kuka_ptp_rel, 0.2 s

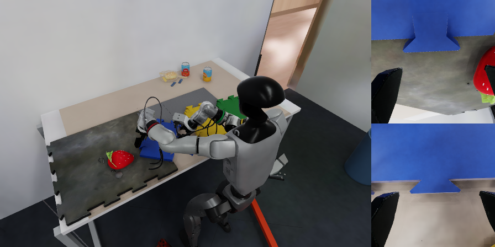R joints -69 19 19 21 44 87 -29, 288 150 66, 38 44 -81, 76 -65 0, 83. L joints -70 63 -44 46 41 -47 -74, 342 333 75, 20 28 -94, -77 63 3, 83. Camera -354 467 828, 63 -35 -69, -48 -88 0

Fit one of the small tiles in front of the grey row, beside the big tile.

R: PTP_REL {A1 0.04, A2 0.01, A3 -0.17, A4 -0.25, A5 0.03, A6 0.21, A7 -0.11}
L: PTP_REL {A1 -0.39, A2 -0.06, A3 -0.31, A4 0.56, A5 0.02, A6 -0.32, A7 0.24}
L: GRIP(83.0)
